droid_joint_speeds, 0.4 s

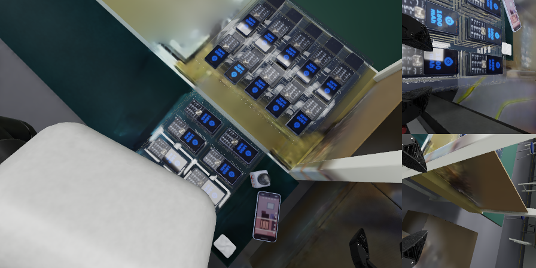R joints 3 -8 -46 -129 31 46 93, 386 -441 259, 76 32 -57, 41 -91 3, 92. L joints 80 25 4 -133 -37 -16 -44, -30 93 73, 6 -70 -71, -100 -4 -5, 59. Camera 183 -34 891, 13 12 -99, 69 -73 0

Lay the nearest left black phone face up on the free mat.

[0.00, 0.00, 0.00, 0.00, 0.00, 0.00, 0.00, 0.00, -0.10, 0.00, -0.03, -0.02, 0.07, 0.11, -0.14, 0.36]
